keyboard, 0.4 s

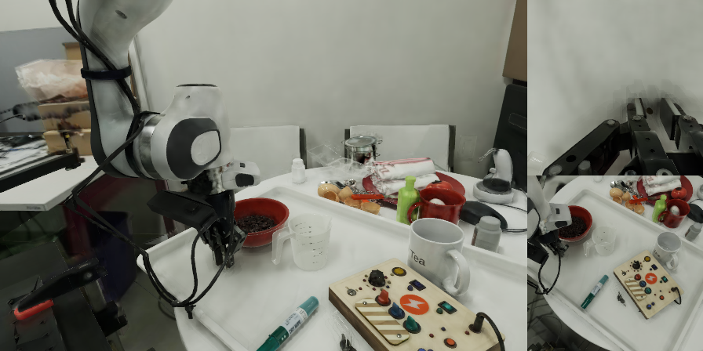R -111 404 532, -1 100 -1, -79 0 62, 22. Camera 425, -3 39 92, 100 8 0

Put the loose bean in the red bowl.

> a2 r2 s2 k1 j1 x2
